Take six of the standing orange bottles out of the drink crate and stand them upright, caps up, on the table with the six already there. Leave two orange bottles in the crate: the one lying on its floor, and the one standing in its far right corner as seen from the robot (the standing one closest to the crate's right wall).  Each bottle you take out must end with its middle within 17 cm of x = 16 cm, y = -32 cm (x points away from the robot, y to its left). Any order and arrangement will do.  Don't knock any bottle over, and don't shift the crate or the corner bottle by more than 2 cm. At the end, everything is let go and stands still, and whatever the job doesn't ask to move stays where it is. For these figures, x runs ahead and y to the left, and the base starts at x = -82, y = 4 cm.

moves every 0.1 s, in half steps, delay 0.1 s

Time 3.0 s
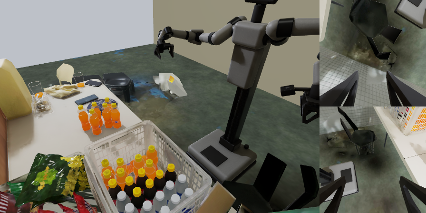C534 R510604554530556423407501464089e578587628 L633602384500600500546500589045e691534451

Re500482507 L514488495
Re498478509 L511490495
R501504498 L509490494
R503506500 L509490494
L509490494
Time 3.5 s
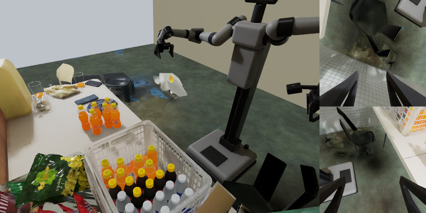C534 R509604554530556423407500464089e578585629 L636600382500600501546499589045e691532453

L507492498
L504496498
hold
hold
hold
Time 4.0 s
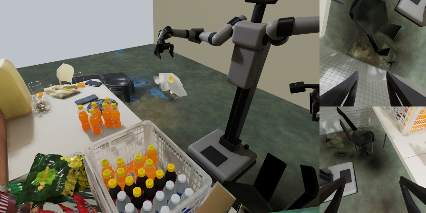C534 R509604554530556423407500464089e578585629 L637598381500600500545499589045e691531453

hold
B504497500
B508494500
B512492499
B515490499
B516489500
B517488500
B517488500
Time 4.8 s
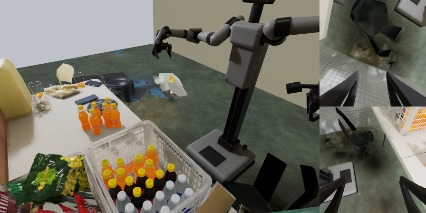C534 R505604553530556423407500464089e574585628 L633598381500600500545499589045e687531453

B517488500
B516489499
B516489499
B516489500
B516489500
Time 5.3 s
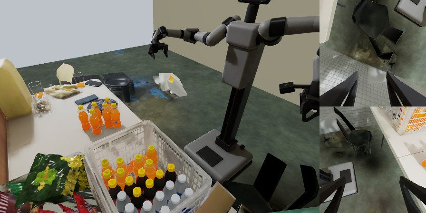C534 R499604553530556423407500464089e568585628 L627598381500600500545499589045e681531452

B516488500
B516488500
B516488500
B516489500
B516489499
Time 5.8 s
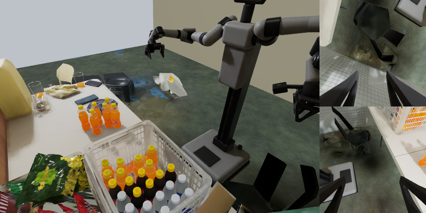C534 R492604553530556423407500464089e561585628 L621598380500600500545499589045e675531452

B516489499
B516489500
B517488500
B517488500
B517488499
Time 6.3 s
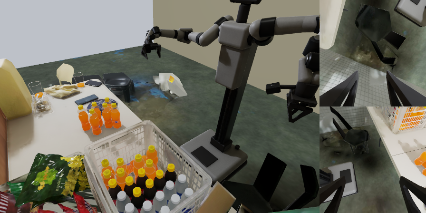C534 R486604552530556423407500464089e555585627 L615598380500600501545499589045e669531451

B516488499
B516489500
B516489500
B516489500
B516489500
